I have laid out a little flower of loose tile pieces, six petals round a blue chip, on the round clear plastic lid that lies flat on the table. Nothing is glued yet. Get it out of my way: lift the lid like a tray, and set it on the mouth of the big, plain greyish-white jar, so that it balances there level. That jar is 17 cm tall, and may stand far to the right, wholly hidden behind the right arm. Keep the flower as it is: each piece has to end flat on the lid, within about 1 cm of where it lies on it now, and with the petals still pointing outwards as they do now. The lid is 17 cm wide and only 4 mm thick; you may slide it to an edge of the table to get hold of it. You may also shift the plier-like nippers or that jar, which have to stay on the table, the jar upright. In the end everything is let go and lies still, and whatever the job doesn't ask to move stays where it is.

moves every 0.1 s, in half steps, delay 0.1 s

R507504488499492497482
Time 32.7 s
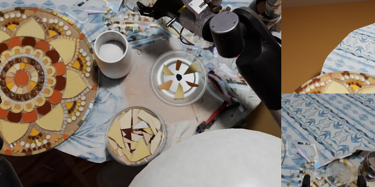C581 R506713350443556560573502568070e599706263 L400716308465560572590499544070e450702192

R514506476499486497482
R538514451499470493488
R554524423498456488500
R575534408499446482500e660370512
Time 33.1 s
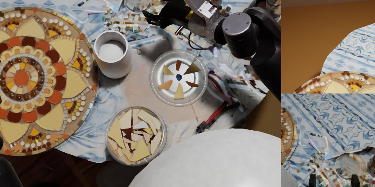C581 R509714342434557548560502580053e611698263 L400716308465560572590499544070e450702192

R580540390497438481500e645348510
R585544388498436478500
R584548385498436478500
R582548387498436480500
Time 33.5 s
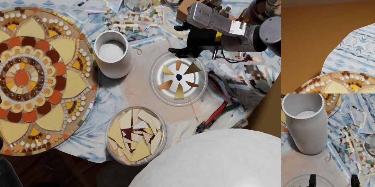C581 R521718323425563520524499597053e636675264 L400716308465560572590499544070e450702192

R581550388498438480500
R577548391501438481500
R574546390503438482500
R571546391503438482500
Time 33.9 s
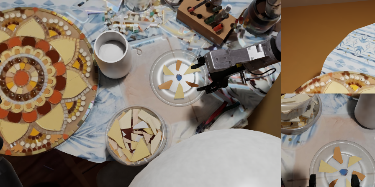C581 R539728297435574482471497596053e643657264 L400716308465560572590499544070e450702192

R567544389502436484500
R552552416503452488500
R536562439501468492500e494494534
R519554469498484495500e491506531
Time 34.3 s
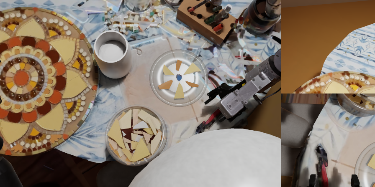C581 R550737280452580464438498579053e644650267 L400716308465560572590499544070e450702192

R503540493
R499520502
R500506500
hold
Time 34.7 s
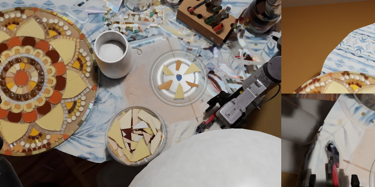C581 R552745275456581460433500574053e643651273 L400716308465560572590499544070e450702192

hold
hold
hold
R502506501500500500489
R502512501500500500489
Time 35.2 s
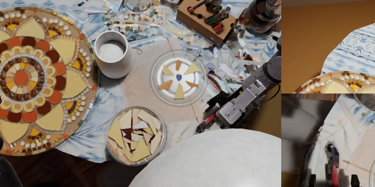C581 R552745275456581460433500574051e643651273 L400716308465560572590499544070e450702192

R500514500500500500493
R500514500
R500514500
R500514500
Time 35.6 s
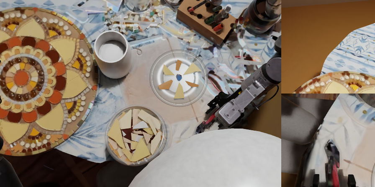C581 R552748275456581460433500574043e642652275 L400716308465560572590499544070e450702192

R499514502
R499514502
R499512502
R500512500
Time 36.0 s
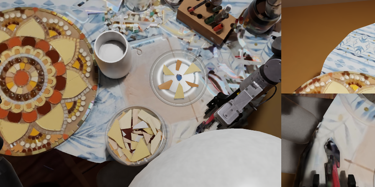C581 R552751276456581460433500574043e641652277 L400716308465560572590499544070e450702192

R500514500
R500514500
R499514502
R499514502
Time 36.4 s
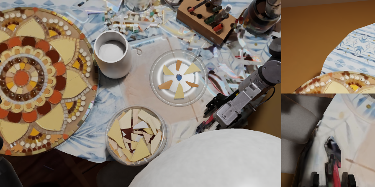C581 R552754275456581460433501574043e640653278 L400716308465560572590499544070e450702192

R499514502
R499510502
R497506501
R497506501
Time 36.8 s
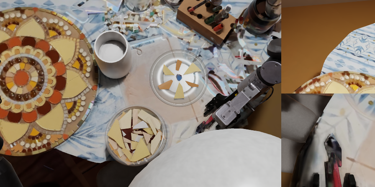C581 R552756276457581460433501574043e640655279 L400716308465560572590499544070e450702192

R498506499
R498506499
R498506499
R502508501
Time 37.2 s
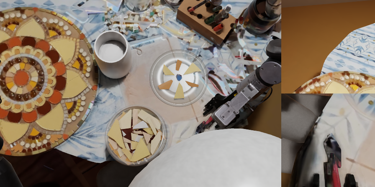C581 R552757276456581460433500574043e640656279 L400716308465560572590499544070e450702192

R500500500
R500500500500500500500
hold
hold
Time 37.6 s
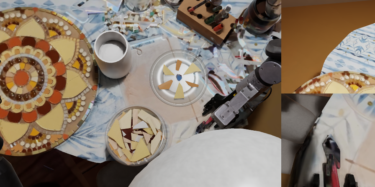C581 R551757276456581460433500574042e640656279 L400716308465560572590499544070e450702192

R500500500
R500498500
R500498500500500500460
R501498498500500500460
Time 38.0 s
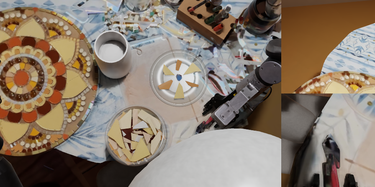C581 R551757276456581460433500574036e640656279 L400716308465560572590499544070e450702192

R501498498500500500471
R498498499500500500480
R498498499500500500480
R498498499500500500480
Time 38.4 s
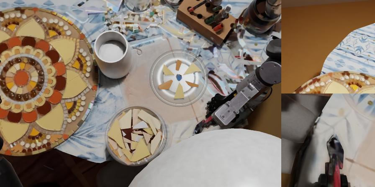C581 R552757276456581460433500574021e640656279 L400716308465560572590499544070e450702192

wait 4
R498484499
R498472499
R521466522500504500490
R542466541500508500490
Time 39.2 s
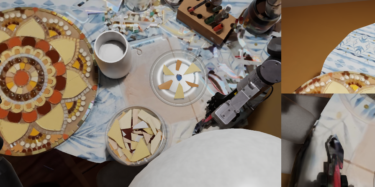C581 R551754276456581461433499574021e640654279 L400716308465560572590499544070e450702192

R566484566499514497490
R579498582498520499490
R584504595500522500490
R582502595501522498490
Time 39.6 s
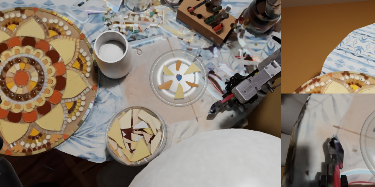C581 R564750291452580464440500580021e643650272 L400716308465560572590499544070e450702192

R566516577501516498490
R548528557500512500490
R525530530500506500490e494512515
R506528511e495512511
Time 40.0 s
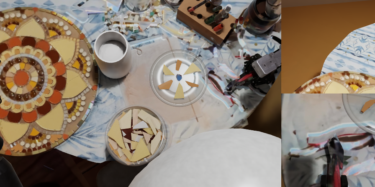C581 R576753305449580469449500586021e643651272 L400716308465560572590499544070e450702192

R497518503
R499510502
R499504502502500501520
R501502503500500500520
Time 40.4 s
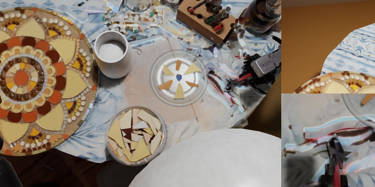C581 R577757305449580470450500586022e642653273 L400716308465560572590499544070e450702192

R499500502500500500516
hold
hold
hold
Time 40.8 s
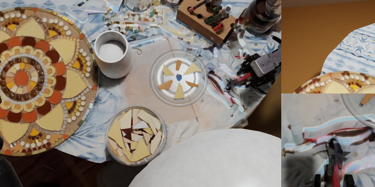C581 R576757305449580470449500586039e642653273 L400716308465560572590499544070e450702192

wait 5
R498486499500500500513
R497470497500500500513
R478446495501512498509
R463428495499524497500
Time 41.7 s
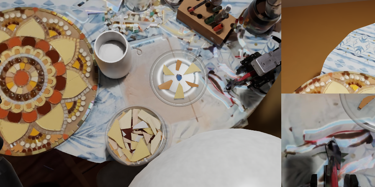C581 R575752306449581471451500587050e643652271 L400716308465560572590499544070e450702192

R438442503500544496500
R422468511501562492500
R413476512500566494500e497536449
R412476513500566494500e489554463
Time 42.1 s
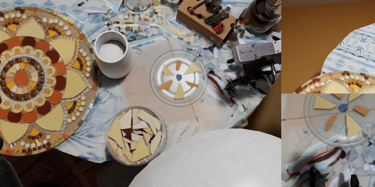C581 R563743308447585491486501599051e644655260 L400716308465560572590499544070e450702192

R411478522499566493500
R411482526497564492500
R411486537497562492500
R406486544494562493500
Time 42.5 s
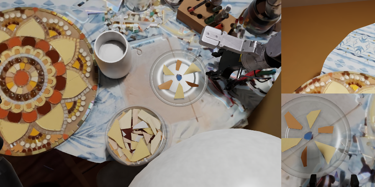C581 R548742313459590515537502593051e639670258 L400716308465560572590499544070e450702192

R401486550492562494500
R420502558486574481500e389582634
R416510563479590472500e376540702
R403514566473602465500e357448794
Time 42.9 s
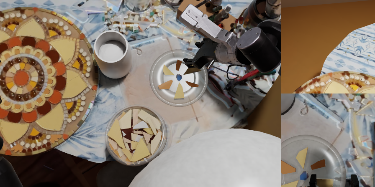C581 R534739321460588525562506579051e628683268 L400716308465560572590499544070e450702192

R428548555470596457500e355436782
R490588556467592443500e361440731
R545598549475572440500e396442663
R557578541489544452500e436452597
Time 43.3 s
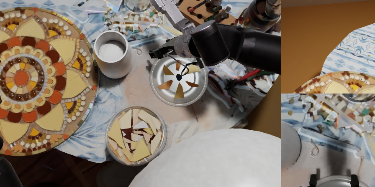C581 R516746326473593524586512550051e613684294 L400716308465560572590499544070e450702192

R528528531502516479500e474474541
R504504512
hold
hold
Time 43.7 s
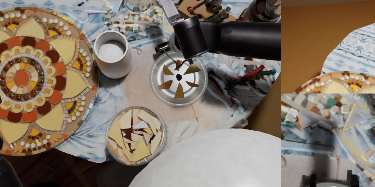C581 R521753330490596525592500538051e606679304 L400716308465560572590499544070e450702192

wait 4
R501506498
R501512498
R501514498
R499514497e500486511
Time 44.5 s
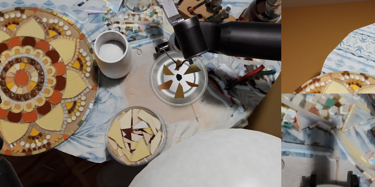C581 R521754330490596525593500538051e606679305 L400716308465560572590499544070e450702192

R499514497e498484514
R504510506
R502508505
R503506503
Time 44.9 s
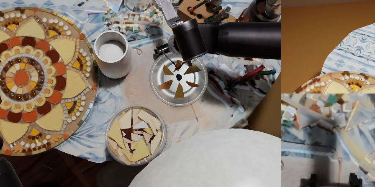C581 R521757330490596524593500538051e605677306 L400716308465560572590499544070e450702192

R500506500
R501508498e500486511
R499508497e499482513
R504504506
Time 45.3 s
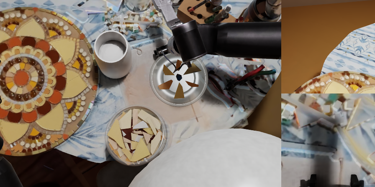C581 R521758329490597524593500538051e605677307 L400716308465560572590499544070e450702192

R500500500
R500500500
hold
hold
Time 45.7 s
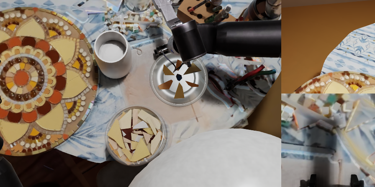C581 R521758330490596525593500538052e604676308 L400716308465560572590499544070e450702192

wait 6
R502502496
R504504491
R505502489
R505502487
R508504490e503484508
R507504494e502482510
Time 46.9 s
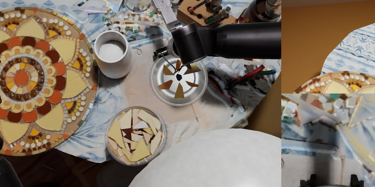C581 R520758328490596525593500538052e604676308 L400716308465560572590499544070e450702192

R507502494
R508502492
R508504492
R508504492
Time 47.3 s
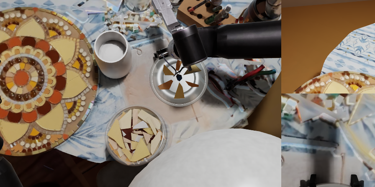C581 R521758327490596525593500538052e604674309 L400716308465560572590499544070e450702192

R508502492e503486508
R508504492e502484510
R507502494
R508502492
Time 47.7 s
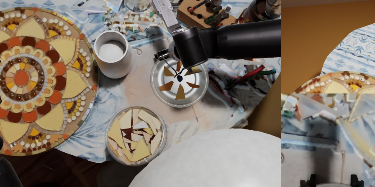C581 R521758326490596525593500538052e604672310 L400716308465560572590499544070e450702192

R508504492
R508504492
R508502492
R508504492e501484507
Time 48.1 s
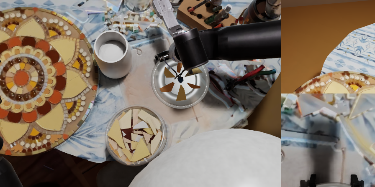C581 R521758325490596525593500538052e605672310 L400716308465560572590499544070e450702192

R508504492e501482509
R508502492
R508502490
R508504492
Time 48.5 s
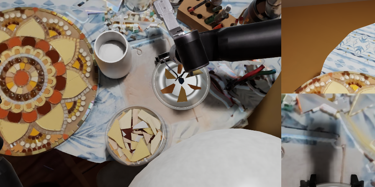C581 R522758324490596525593500538052e604670311 L400716308465560572590499544070e450702192

R507504494
R508504492
R508504490e502488505
R508504490e501486507
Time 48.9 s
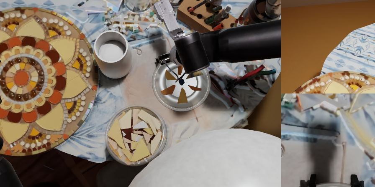C581 R522758323490596525593500538052e604670311 L400716308465560572590499544070e450702192

R508502492
R508502492
R508504492
R508504492
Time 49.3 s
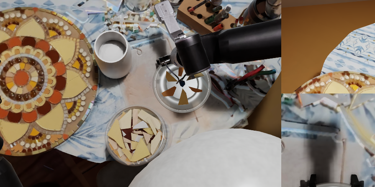C581 R522758322490596525593500538052e604668312 L400716308465560572590499544070e450702192

R508504490
R508504490e500486506
R508504490e499486508
R508502492
